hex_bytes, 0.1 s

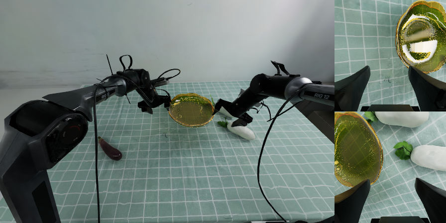R 243 435 381, -21 94 25, 83 31 -47, 89. L -43 424 431, 27 93 27, 96 -27 -2, 75. Camera 539, -1 71 70, 100 2 0

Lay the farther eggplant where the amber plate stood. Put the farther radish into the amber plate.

81382F7EB7F47F476321B7B47A57E18197D18E3430
